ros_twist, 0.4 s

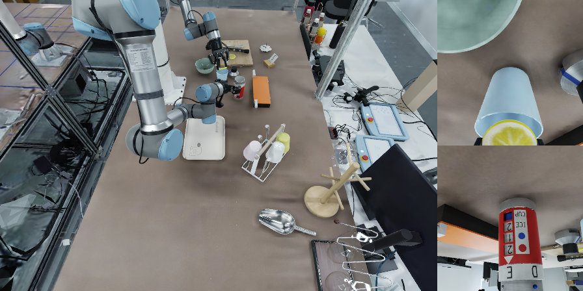R 441 -90 143, 49 76 -43, -84 54 1, 87. L 365 117 107, 31 -56 -77, 87 49 0, 58. Camera 413 -1138 1000, -3 58 -81, 100 6 0

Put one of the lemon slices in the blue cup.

right_twist: {linear: {x: 0.000, y: 0.000, z: 0.000}, angular: {x: 0.00, y: 0.00, z: 0.00}}
right_gripper: {position: 0.088}
left_twist: {linear: {x: 0.000, y: 0.001, z: -0.001}, angular: {x: 0.00, y: 0.00, z: 0.00}}
left_gripper: {position: 0.018}
